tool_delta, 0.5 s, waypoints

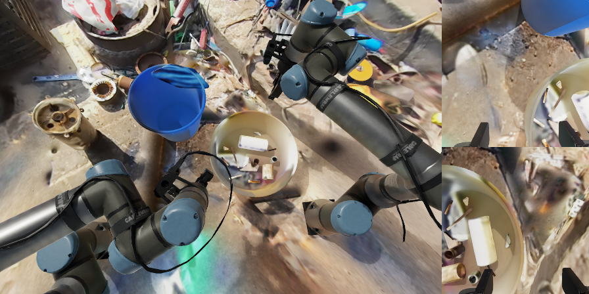R 239 729 432, -13 98 -13, 33 17 93, 71. L -31 712 77, 3 94 34, 56 -30 78, 70. Camera 995, 6 96 28, 100 -6 0

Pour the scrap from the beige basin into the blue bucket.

R547497575514485469499 L362527560501494474499
